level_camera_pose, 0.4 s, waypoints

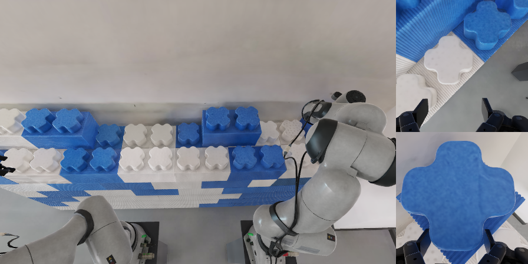R 689 955 625, 24 93 29, 76 1 -66, 78. L -832 941 370, 21 95 23, 72 0 -69, 78. Camera 2019, 2 86 51, 100 -2 0
R672739406524593529576501434078 L292735343521595523572500431078

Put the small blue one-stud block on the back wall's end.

R673737407525592530575501434078
